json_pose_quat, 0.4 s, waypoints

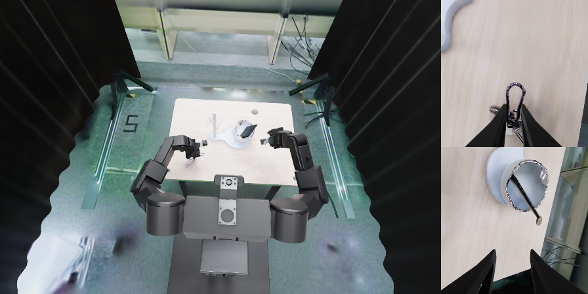R 513 -230 199, 55 35 -76, 75 20 63, 39. L 447 154 79, 10 -44 -89, -98 -19 -1, 16. Camera -183 31 1300, 49 0 -87, 4 -100 2
{"right": {"position": [0.513, -0.230, 0.199], "rotation": [0.130, 0.543, 0.765, 0.321], "gripper": 0.039}, "left": {"position": [0.447, 0.154, 0.079], "rotation": [0.144, 0.748, -0.622, 0.184], "gripper": 0.016}}

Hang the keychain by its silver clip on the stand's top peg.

{"right": {"gripper": 0.040}, "left": {"position": [0.498, 0.160, 0.193], "rotation": [0.191, 0.763, -0.483, 0.384], "gripper": 0.012}}
